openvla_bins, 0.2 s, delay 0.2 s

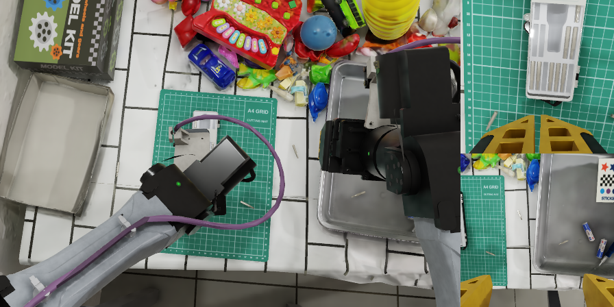R 171 -10 611, -1 -9 100, 100 6 2, 65. L -61 58 793, -4 -4 100, 100 -3 4, 0. Camera 849, 0 -22 -98

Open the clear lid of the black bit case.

116 125 138 123 128 127 175 128 132 129 139 127 126 0
